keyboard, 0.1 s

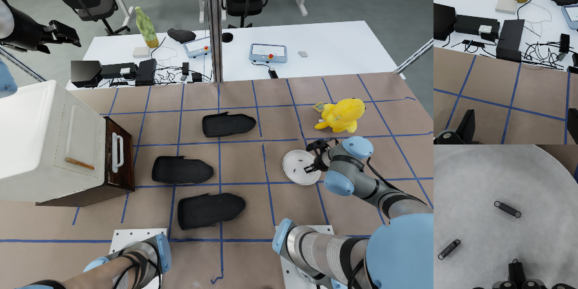R 433 779 197, 0 100 0, 95 0 33, 3. L -472 270 453, -17 74 65, 97 0 25, 88. Camera 798, -5 91 41, 100 5 0

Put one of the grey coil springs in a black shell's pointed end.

R> a2 r17 w1 x3
